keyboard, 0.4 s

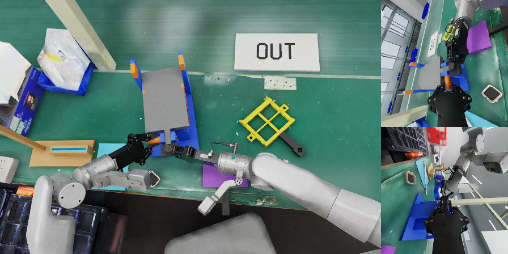R -141 737 213, -97 0 24, 0 -100 0, 20. L -195 738 244, 64 50 59, 9 71 -70, 15. Camera 857, -11 93 35, 99 12 0

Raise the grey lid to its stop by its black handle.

R> x12 L> a32 s4 x15
